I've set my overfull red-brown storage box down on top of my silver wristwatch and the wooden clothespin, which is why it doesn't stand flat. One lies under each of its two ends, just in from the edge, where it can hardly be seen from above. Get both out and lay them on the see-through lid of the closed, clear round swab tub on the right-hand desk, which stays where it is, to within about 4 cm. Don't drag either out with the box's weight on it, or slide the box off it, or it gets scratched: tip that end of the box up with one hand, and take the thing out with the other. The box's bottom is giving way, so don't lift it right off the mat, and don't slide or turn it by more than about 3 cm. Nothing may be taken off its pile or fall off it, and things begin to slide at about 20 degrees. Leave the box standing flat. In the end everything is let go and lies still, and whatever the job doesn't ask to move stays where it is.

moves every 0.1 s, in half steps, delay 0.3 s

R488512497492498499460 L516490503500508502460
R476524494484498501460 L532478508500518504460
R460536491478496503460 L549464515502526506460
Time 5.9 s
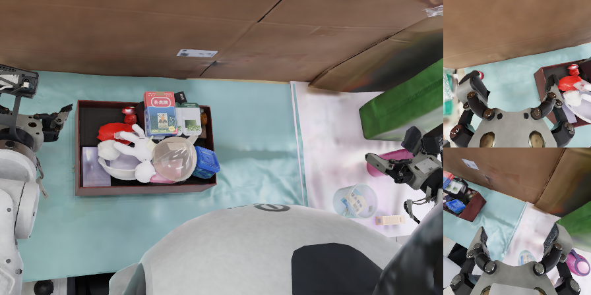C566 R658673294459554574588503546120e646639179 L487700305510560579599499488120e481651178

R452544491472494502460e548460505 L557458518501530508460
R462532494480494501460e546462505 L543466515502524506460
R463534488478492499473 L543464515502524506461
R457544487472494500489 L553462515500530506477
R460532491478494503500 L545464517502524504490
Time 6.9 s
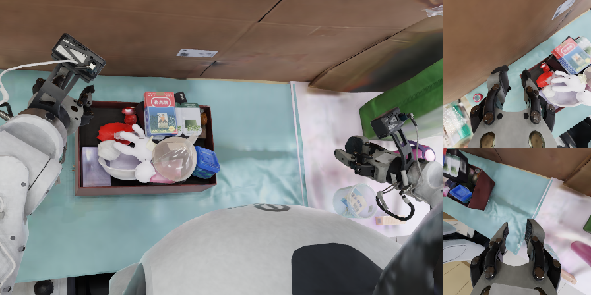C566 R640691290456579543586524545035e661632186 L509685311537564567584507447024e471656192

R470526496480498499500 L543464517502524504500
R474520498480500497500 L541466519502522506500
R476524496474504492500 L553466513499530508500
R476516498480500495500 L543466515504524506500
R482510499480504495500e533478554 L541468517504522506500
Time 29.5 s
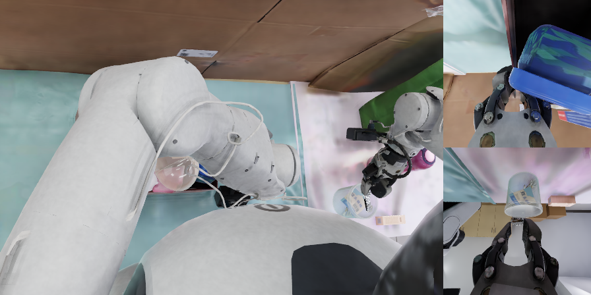C566 R680713269503583445600501506023e678605253 L581719295496594534400499492003e520610279

hold
hold
hold
hold
hold
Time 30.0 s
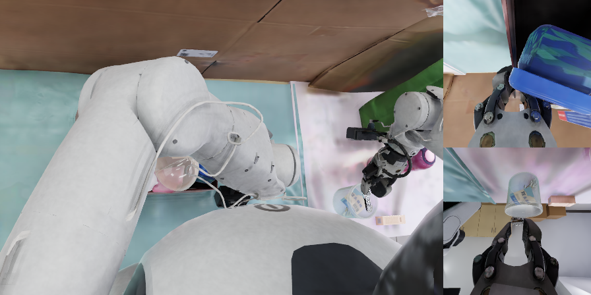C566 R680713269503583444600500506023e678605254 L581719295496594534400499492003e520610279

hold
R500504498 L498502498500502502498
R500508498 L500502500
R502510494 L500504500
R503510492
R502508494
R502508494 L500502500500500502498
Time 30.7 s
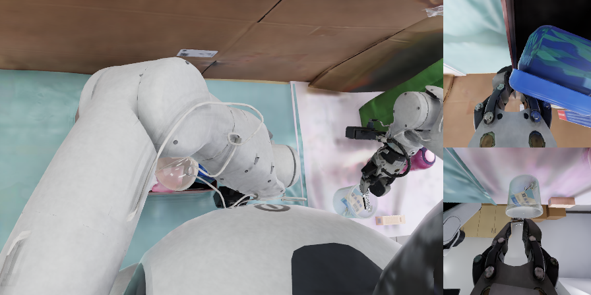C566 R680714269503583445600501506023e678605254 L581719295496594534400498493003e521610279

R502510494
R503510492e495494514 L502502500
R503508492e495492514 L502502500
R506506498 L502504498
R504508500 L502504498500500502498
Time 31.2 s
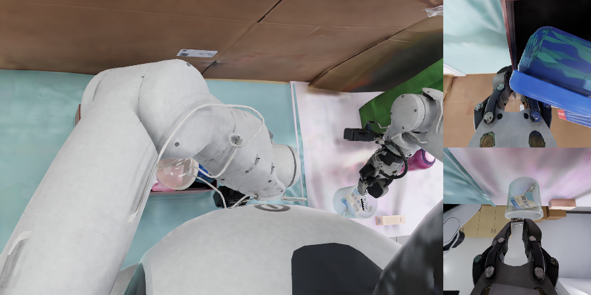C566 R680716268502583444600501506023e677606255 L581720295495594534400498493003e521611278

R502508498
R502506494 L500504500
R502506494 L500504500500500502498
R502506496 L502506498
R500504496 L502504498
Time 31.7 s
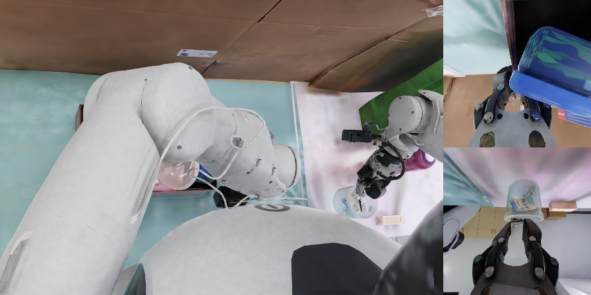C566 R680718268503583445600501506023e676605257 L581720295495594534400497493003e522612278

R500502496e495492512 L504504500500498502498
R500502496e495492512 L504504502
R500500500 L500500500
L500500500500500500498
hold
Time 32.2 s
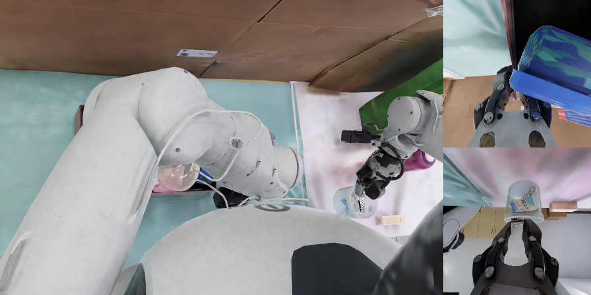C566 R680718268503583444600501506023e675605259 L581721295492594533400494493003e522614277

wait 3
R500500500500500500514 L500500500500500500522
R500500500500500500510 L500500500500500500522
R500500500500500500507 L502500500500500500516
hold
hold
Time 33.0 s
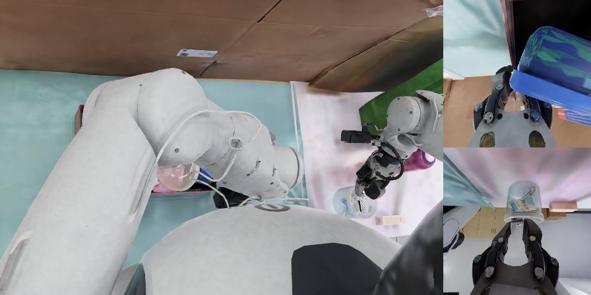C566 R680718268503583444600501506032e675604259 L581721295492594533400494493020e522614277

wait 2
R500480502 L504474500
R500462506 L506448502
R493460514502496502500 L510430501498494496500
R487466515504492504500 L508426497498488494500
R485472513504492504500 L508434497498490494500e495446516
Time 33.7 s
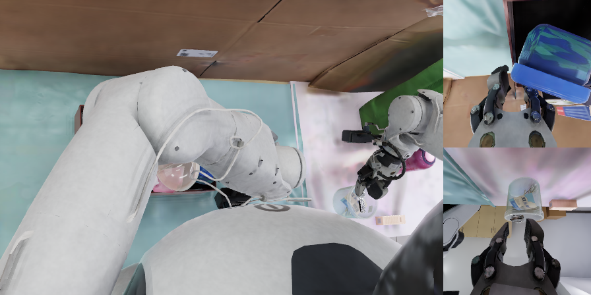C566 R680714269503583444600501506032e676603258 L581716294491594533400493493023e521611278

R479474515504486506500 L507440490495480490500e493444514
R471472518505478510500 L503436488493470488500
R463478520507474512500 L503436486491468485500
R461484521507474512500e498480506 L505436486491468483500
R459488519507474512500e495478512 L503436484491466483500
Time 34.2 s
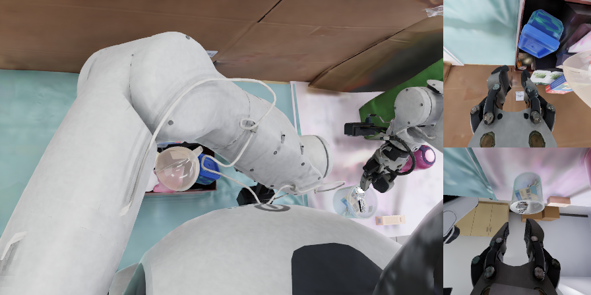C566 R676707272506584447598506519032e678599255 L582700291493596526403499474023e518600282

R463486520505474512500 L503436484491466485500
R463488520505472512500 L503438484491468485500
R463488520507472510500 L503438484491468483500
R459488519507474512500 L501436482491466483500e459488509
R459488521507474512500 L501436482491466485500e461486508
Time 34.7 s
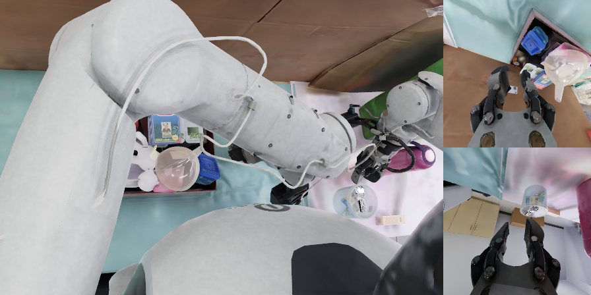C566 R666704277508588453589515542032e678596255 L583685287499599516417508445023e510592285

R461488521507472510500 L503440480489468485500
R461488521507472512500e491480515 L501442484489468487500
R461488521507472512500e491478517 L499450486487466489500
R465486520505474510500 L499456488485466491500
R463488518505474512500 L499464492482468495500e482472499
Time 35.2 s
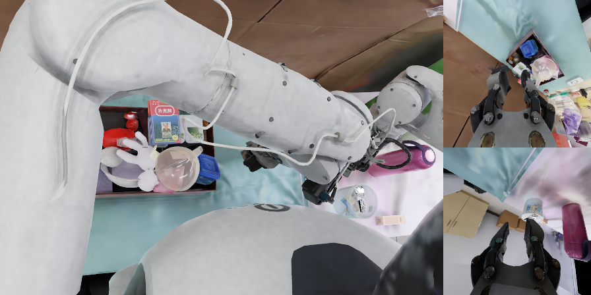C566 R655702282509591460574521564032e677594257 L583670282508599507440510421023e502588287

R461488519507472512500 L498470494480470497500e486470499
R461486519507472510500 L496478504478470499500
R461486519507472510500 L494486504476470500500
R461488521507474512500 L492492503474470502500
R459488521507474512500e489486515 L492496501474472502500e490496499
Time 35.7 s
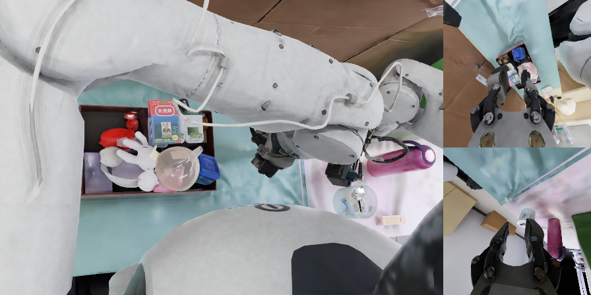C566 R646699286508594467554524581032e675591260 L582662279513599491466496406023e497585287

R461488521507472512500e489486515 L486498505476470502500e482490501
R463488518505472510500 L475500512480468503500
R463488518505474510500 L467500512480466501500
R461486519507472512500 L463500508480466501500
R459486519507472512500 L456498505484464501500e440496494
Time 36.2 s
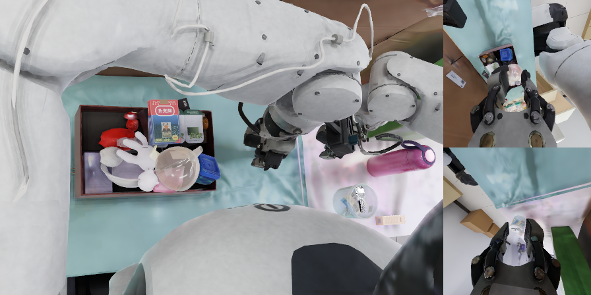C566 R636696291505596474530524593032e673588263 L578661280515595472492473404023e491585287

R457486519507474510500 L452498505486464501500e432492492
R453484519507474510500 L441496510490464501500
R451484515507472510500 L439496510492462499500
R447484513507472510500e493508510 L437496506492462499500
R445484510507472510500e493510512 L436498504492462499500
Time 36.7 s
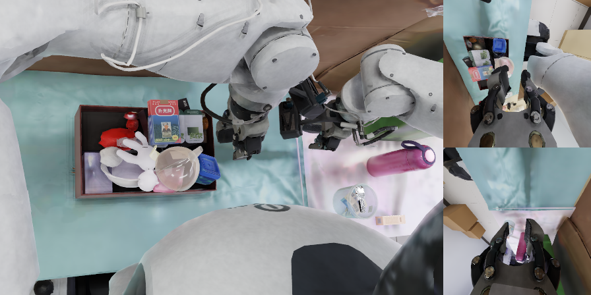C566 R625693296500598480504520598032e671587265 L566661282526590465523459412023e475586285

R439482508507472510500 L435498506494462500500
R433478508507472510500 L437496506494462500500
R431476506507474509500 L439498506492464499500e425518455
R431476506509474509500 L439500506492464499500e429522451
R454484503506482504500 L464498502494478500500
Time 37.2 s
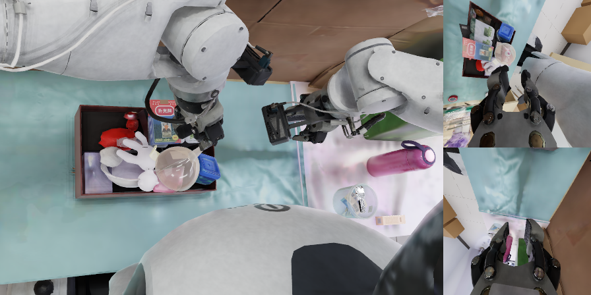C566 R610688299495599486477512597032e668586269 L550660285538588472553454428023e455587278

R454484501506484504500 L468502500494480500500
R442480502508480507500e480504523 L456508501494472500500
R450484501506482504500e483506519 L460510501494476500500
R448484499506482504500 L462514498492478499500
R438478500508480507500 L458520499490472499500
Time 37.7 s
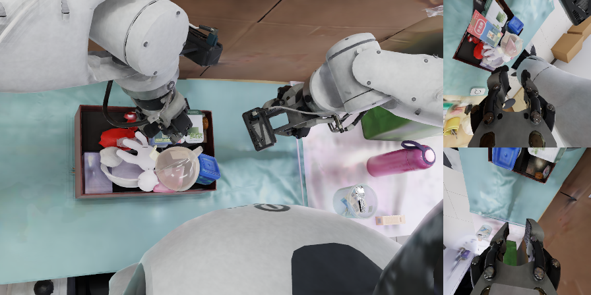C566 R595682300492599492460504591032e663584275 L537661286544587477569451447023e442590268

R446480500506484504500 L462520500492476499500
R446482500508484505500 L462526496492476499500
R436478502508480505500 L456532495490472499500
R446480498506484504500 L460530495490478501500
R446480500508484505500e473502518 L462534494488478501500e478524463
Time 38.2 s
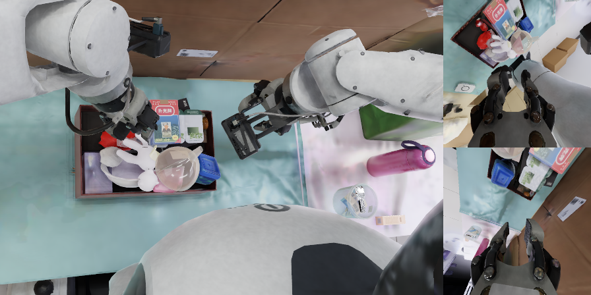C566 R582678300489599496446497584032e656583281 L527666286549585482578448466023e433592258

R438478502508480507500 L456544495486472499500e477528456
R446482498506484506500 L462540498490476499500
R446484500508484505500 L462540496490476499500
R438482502508480505500 L458550493486474499500
R444484500506484504500 L460548495488476499500
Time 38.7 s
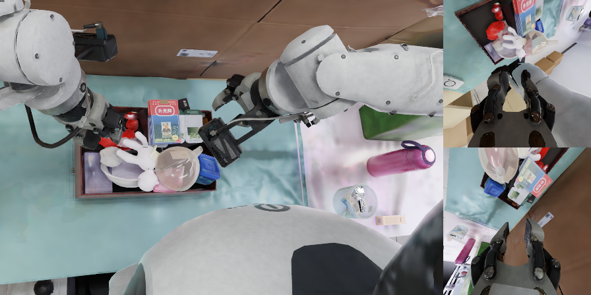C566 R567672300485599500434490574032e647582286 L517676285553584484583446489023e427597248

R444488500508484505500 L462546496488476499500
R436492498508480505500 L456552493486474499500
R444494496506482502500 L458548493488478501500
R444504494506482502500 L460548493488476501500
R436514492508480503500 L458552495486472499500
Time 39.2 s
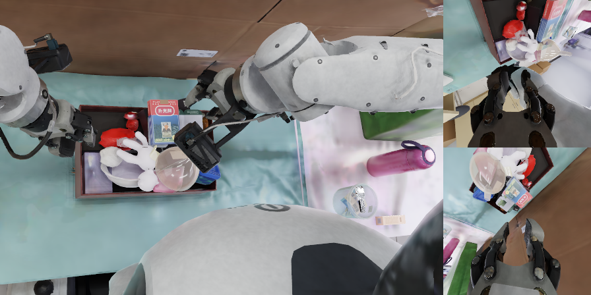C566 R552669300481598504423483561032e637581291 L507688284557581487582445514023e425599242

R447516491506482500500 L458548493488478499500
R451526489506484498500 L458548495488476501500
R447538489506482498500 L456554495486472501500
R455534485504484498500 L460546493488478501500e499520484
R461540485504486496500 L466540494488478501500e499520486
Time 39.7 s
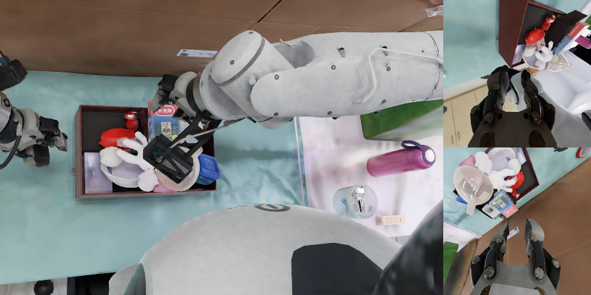C566 R538672299480598507414479547032e625584295 L498699282560580491576447537023e424602238

R455548487506482496500 L470538498486474501500
R463542486504486496500e444510502 L472534498488478503500
R465542488506486494500e438504498 L480528501486478503500
R458546495510482493500 L484526503482474503500
R466538492506486494500 L488520503488480503500
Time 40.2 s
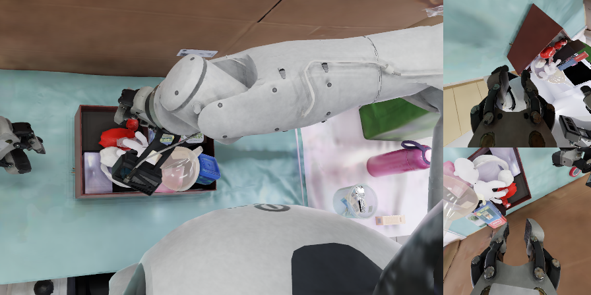C566 R527682294481598508408479533032e611590296 L489710281560580494567453558023e424606236

R468538492509484493500 L494514506488480505500
R462542496513480489500e425508483 L496514506480474507500
R462542494515480487500e419502479 L497514508477470509500
R468532504519480487500 L497514510479470509500
R471532508517480487500 L499512508480470507500
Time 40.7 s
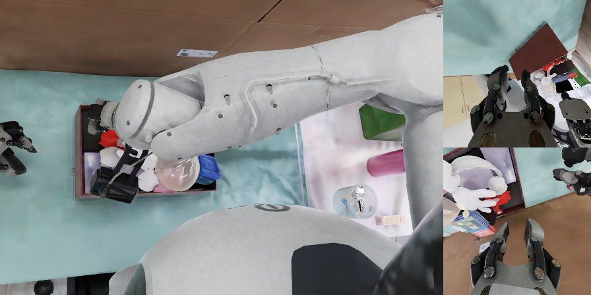C566 R517692293486598515403483516032e595594294 L487715281558581495553467578023e424608236

R472538502515482485500 L497514508478470507500
R480538503513486489500 L498514506480474507500
R484534501510490493500 L497510508484478507500
R492530501506494494500 L498508506488482505500
R494518498 L500504506494492502500
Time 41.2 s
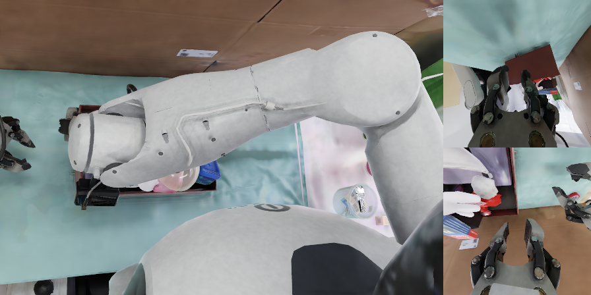C566 R510701294493596528400494497032e580597289 L486718282554584493530488595023e426611238

R500514500 L500502502496496502500
R500516500 L500500504498494502500
R500516500 L500502504498494502500
R500514498
R500512500 L502500502498496500500
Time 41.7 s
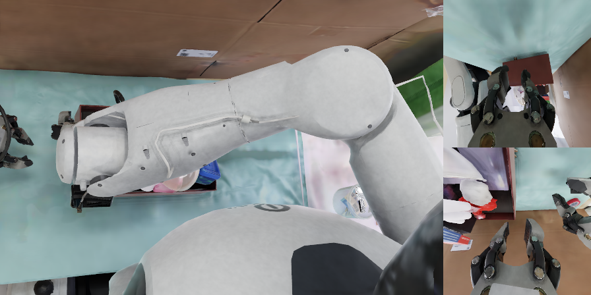C566 R509706294495595531400497494032e576600287 L486720282552585492521496598023e426612239

R500512498
R500510500 L500500502496496500500
R500510500 L500500502
R498508500
R498504498
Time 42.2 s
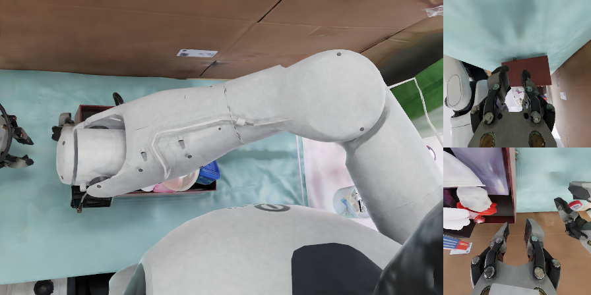C566 R509709294495595530400497494032e575602286 L486720282553585492518498598023e426612239

hold
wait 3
R502504498
R502508498
R504510498
R506510500
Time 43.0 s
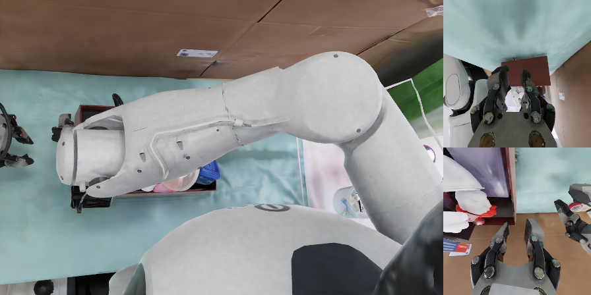C566 R509710294495595530400496494032e575603286 L486720283553585492517499598023e427613239

R506510500
R506510500
R504510502e508518501
R502510504e508520501
R502510500
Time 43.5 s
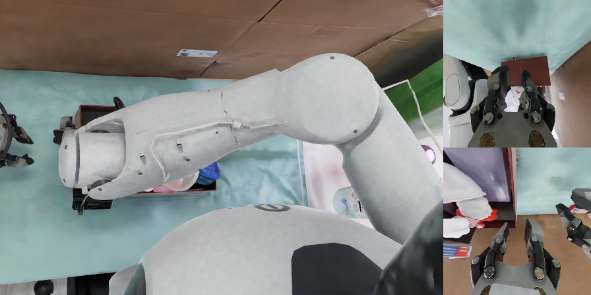C566 R510712293495595530400496494032e575605286 L486720283553585492517499599023e427613239

R500510500
R500510502
R502510500
R500510498
R500510500
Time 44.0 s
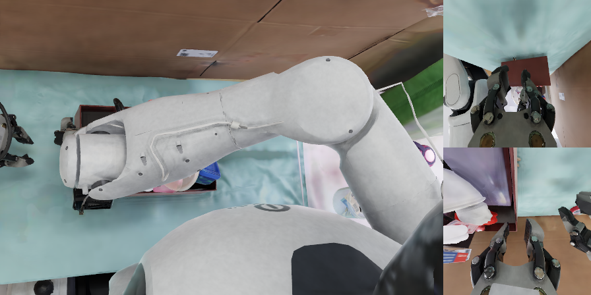C566 R510715294495595530400497494032e576608286 L486720283553585492517499599023e427613239

R500510500
R500512500
R500512500e502518498
R500508500e504516498
R502508500
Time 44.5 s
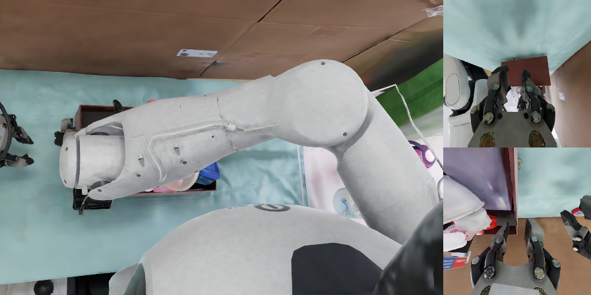C566 R510717294495595530400497494032e576610285 L486720283553585492517499599023e427613239

R500508502
R502506502
hold
hold
hold
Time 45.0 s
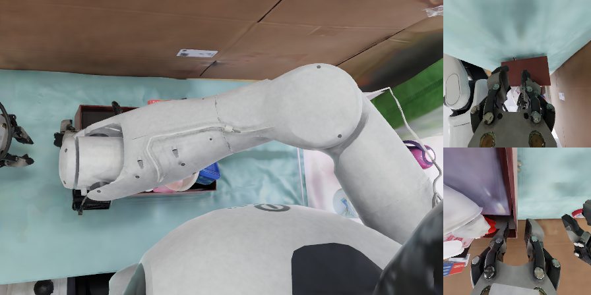C566 R510719294495595530400497494032e576612285 L486720283553585492517499599023e427613239

R502500500500502500468
R504500500500502500468
R506494500500500502482
R506486498500500504500
R510478501499500508500
R510474503499500510500
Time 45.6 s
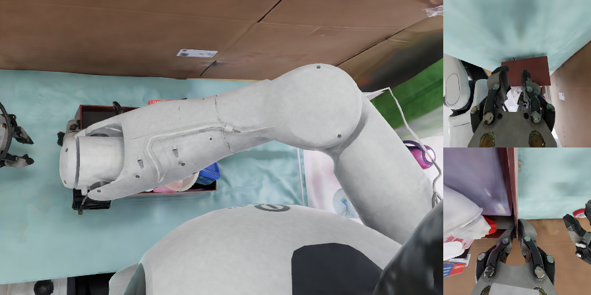C566 R510719294494595531400496495003e577611286 L486720283553585492517499599023e427613239

R512472503499500510498
R514468503499502510498
R516466503499502512498
R516466501499500512498
R516470501499500512498
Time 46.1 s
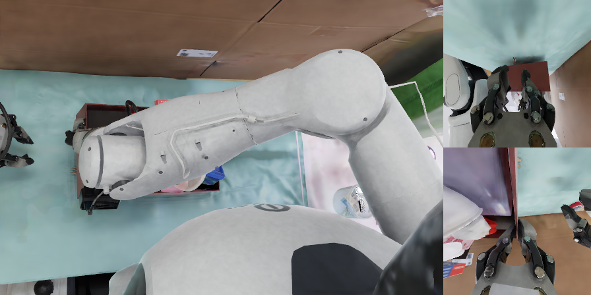C566 R513713294486594530401487495003e584608290 L486720283553585492517499599023e427613239

R516470501499500512498e543488515
R514474501499500510498
R512478501499500508498
R510486501
R506490500
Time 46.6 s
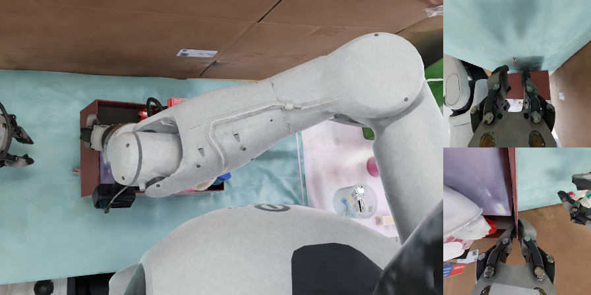C566 R516706294476592530403476495003e593604294 L486720283553585492517499599023e427613239

R504494500
R504496500
R502496500
R502496500
hold
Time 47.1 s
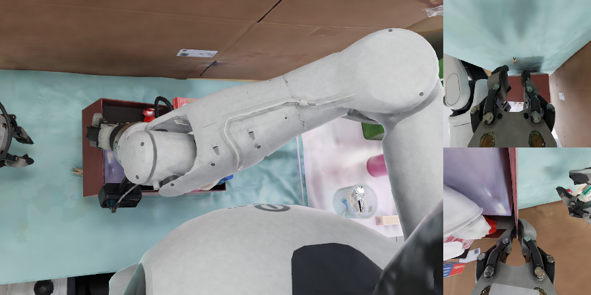C566 R517704294474592529404474494003e596602295 L486720283553585492517499599023e427613239

hold
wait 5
L516516497500500500507
L531532492498502498507
L545544487498504494500
L547550485499506492500
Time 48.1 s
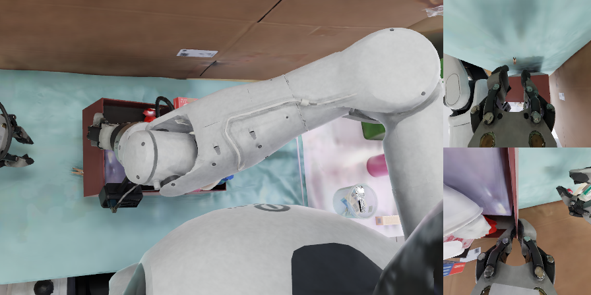C566 R518704294474592529403475495003e596602295 L487721283552585492517498599025e428614240

L545548483496506494500
L541540485
L539530486500502496500
L533522488
L525518490
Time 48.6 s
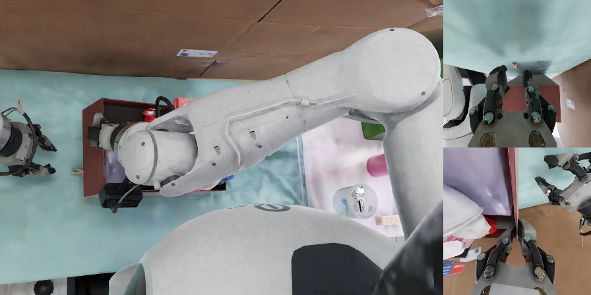C566 R518704294474592529403475495003e596602295 L499732280556582489521499598030e433622245

L516512493
L514510495
L512508497
L514506495
L512506495
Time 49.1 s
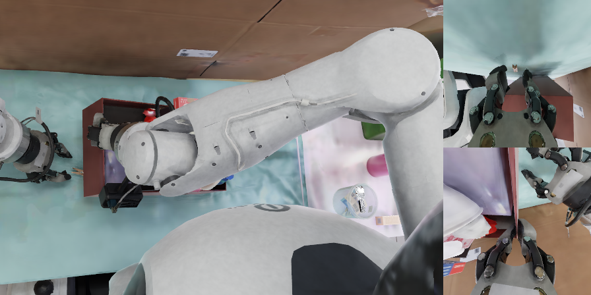C566 R518704294474592529403475495003e596602295 L505736279557581489521498598030e436626246

L514504495
L514504497
L514504497
L508502499
hold
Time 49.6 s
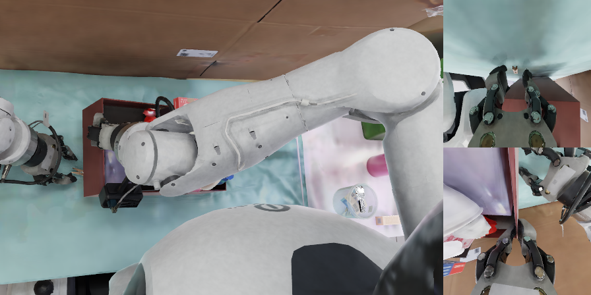C566 R518704294474592529403475495003e596602295 L508737278557581489521499598030e437628247

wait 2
L506502500
L510502499
L514502497
L514502497
L516502495
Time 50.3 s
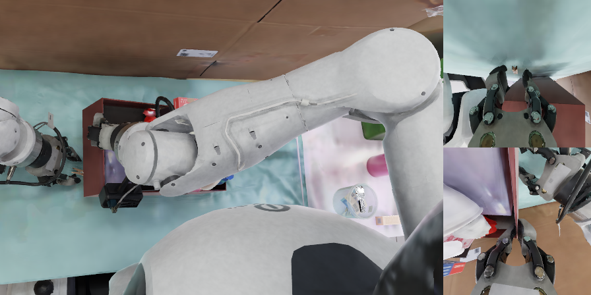C566 R518704294474592529403475495003e596602295 L510738277557581489521498598030e438629247

L514502495
L516502495
L516502497
L512504497
L508506499
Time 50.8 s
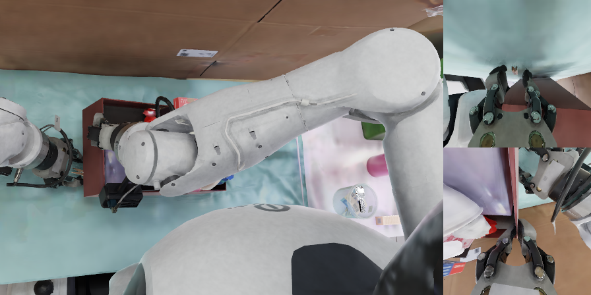C566 R518704294474592529403475495003e596602295 L512739277557582489521498598030e439630248

L502506500
L500506500
L500506498
L500508498
L500500500
